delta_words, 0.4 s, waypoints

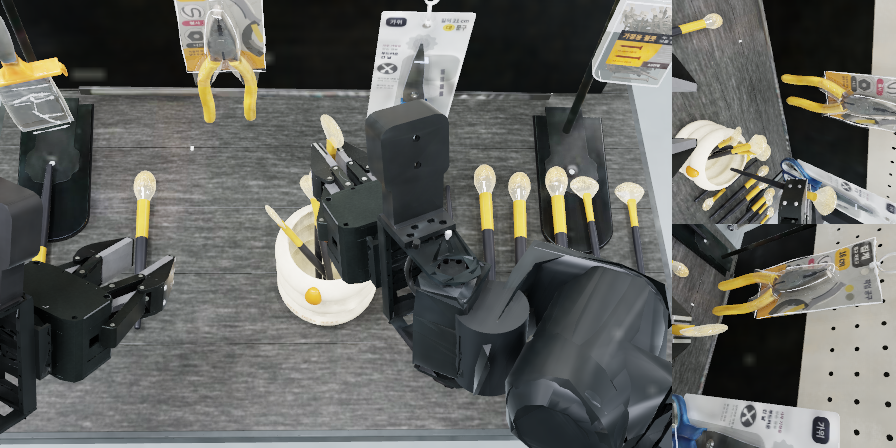R 14 639 396, -38 41 83, 92 8 38, 7. L -142 665 310, 48 53 70, 87 -18 -47, 36. Camera 875, 2 88 47, 100 -3 0

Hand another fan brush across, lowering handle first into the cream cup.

R right 2 down 1 away 2 tipaway 0 close 7 L left 3 up 2 away 3 tipaway 0 open 1
